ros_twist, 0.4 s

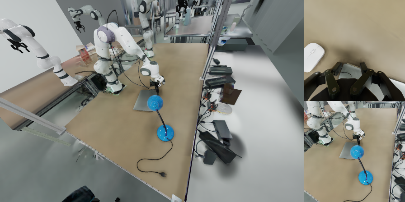R 532 97 7, 1 0 -100, 55 -83 0, 63. Camera 881 -598 745, -36 56 -75, 90 41 -12

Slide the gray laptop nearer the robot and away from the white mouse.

twist: {linear: {x: -0.012, y: -0.022, z: 0.002}, angular: {x: 0.00, y: 0.00, z: 0.00}}
gripper: {position: 0.063}
